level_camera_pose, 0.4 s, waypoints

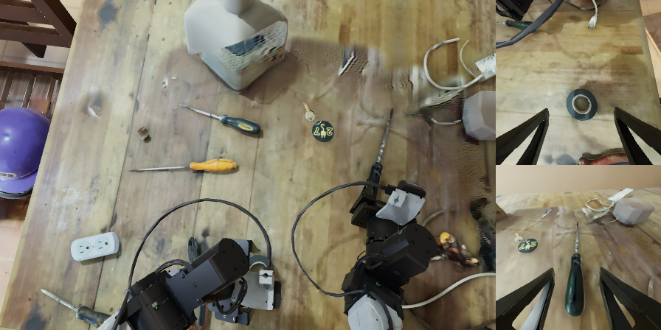R 307 666 93, 30 47 83, 95 -4 -32, 63. L 35 650 -76, 62 79 0, -4 3 -100, 91. Camera 744, 4 98 21, 100 -4 0
R577667273530547583595496468063 L509663231562579500496503400091

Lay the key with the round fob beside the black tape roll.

R573666278527553580595497470064 L498664244556578527536506407082
